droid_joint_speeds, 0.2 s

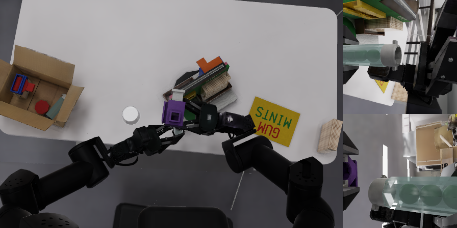R joints -46 -21 99 -53 98 55 -57, 400 47 269, 0 96 29, -100 0 1, 48. L joints -18 40 -68 -80 33 -23 -9, 375 30 127, 50 -83 -26, -85 -52 2, 28. Camera 130 17 1420, 22 3 -97, 14 -99 0

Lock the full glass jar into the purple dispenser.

[0.00, 0.00, 0.00, 0.00, 0.00, 0.00, 0.00, 0.97, -0.33, -0.02, -0.04, 0.34, 0.10, -0.10, -0.89, 1.00]
